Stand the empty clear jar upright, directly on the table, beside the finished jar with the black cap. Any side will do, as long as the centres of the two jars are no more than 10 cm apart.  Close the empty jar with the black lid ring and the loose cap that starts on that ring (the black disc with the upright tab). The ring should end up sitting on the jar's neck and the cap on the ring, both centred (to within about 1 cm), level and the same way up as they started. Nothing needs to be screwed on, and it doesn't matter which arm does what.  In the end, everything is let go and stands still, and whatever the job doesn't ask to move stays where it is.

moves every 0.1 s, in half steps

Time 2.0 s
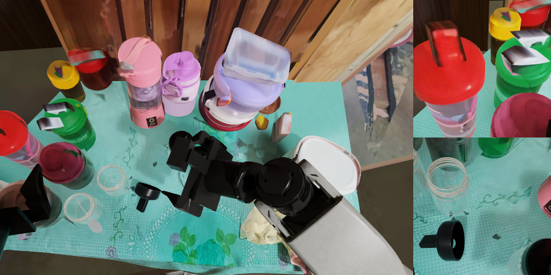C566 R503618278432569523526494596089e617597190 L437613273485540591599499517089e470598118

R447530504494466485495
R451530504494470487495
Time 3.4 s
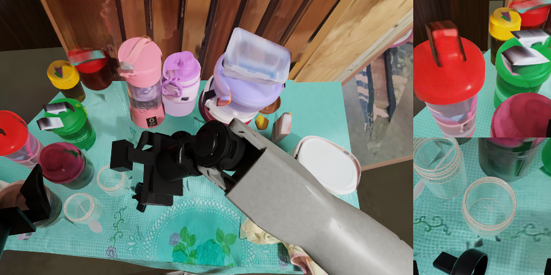C566 R487627277438578495493501600084e608595214 L437613273485540591599499517089e470598118

R502504502
R502504500
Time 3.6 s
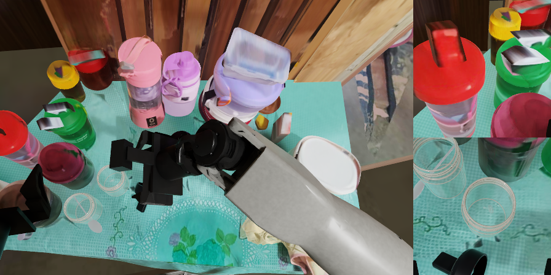C566 R487627277438578495493500600084e607595215 L437613273485540591599499517089e470598118

R502506500
R502506500
R502504500
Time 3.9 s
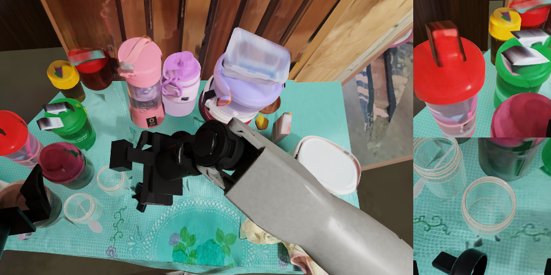C566 R487627277438578495493500600084e607595215 L437613273485540591599499517089e470598118

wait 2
R491516503
R483528505
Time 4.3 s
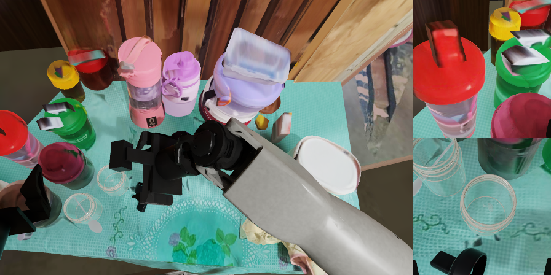C566 R486629277439579495493501600084e606595215 L437613273485540591599499517089e470598118

R467544507500500500495
R456552507500500502495
